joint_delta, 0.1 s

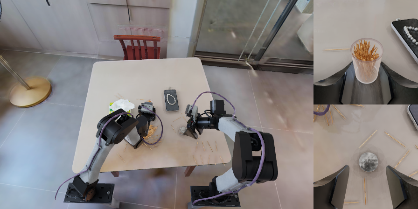R joints -1 92 47 -22 -51 -59, 309 -172 64, 26 77 -58, 94 -34 -3, 66. L joints -38 138 52 87 -29 1, 459 32 27, 99 -15 1, -15 -99 -1, 41. Camera -101 -18 869, 57 1 -82, 2 -100 1

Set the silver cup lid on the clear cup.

R501500493505511495501 L500500500500500500491
